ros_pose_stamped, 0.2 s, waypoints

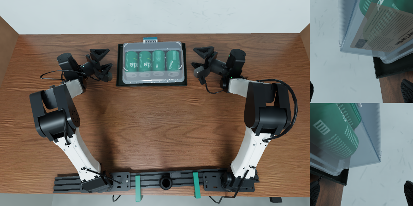R 533 -141 118, 59 79 -16, 17 8 98, 89. L 534 260 119, 67 -72 -18, -17 9 -98, 90. Camera 49 34 808, 35 1 -94, 0 -100 -2
right_pose: {position: {x: 0.5335, y: -0.1406, z: 0.1181}, orientation: {x: 0.272, y: 0.713, z: 0.623, w: 0.173}}
right_gripper: {position: 0.0892}
left_pose: {position: {x: 0.5337, y: 0.2600, z: 0.1193}, orientation: {x: -0.303, y: 0.706, z: -0.604, w: 0.212}}
left_gripper: {position: 0.0901}

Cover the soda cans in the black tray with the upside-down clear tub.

finished: true
